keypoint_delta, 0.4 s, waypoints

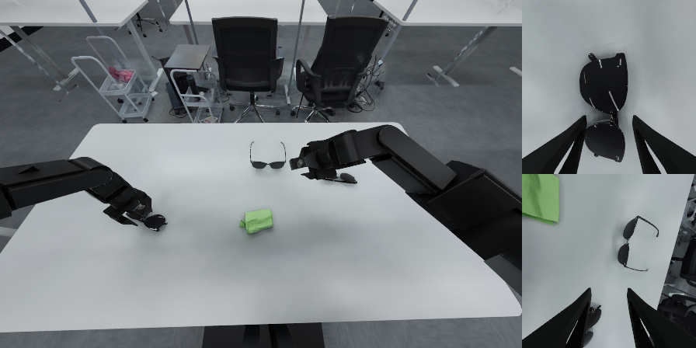R 137 414 269, -37 88 30, -23 -40 89, 45. L -414 559 147, 9 96 -26, -41 -21 -89, 56. Base. Camera 590, 1 87 50, 100 -1 0

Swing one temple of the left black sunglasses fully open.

R501500500497498505500501496 L502504498498499498501500507 B500500500
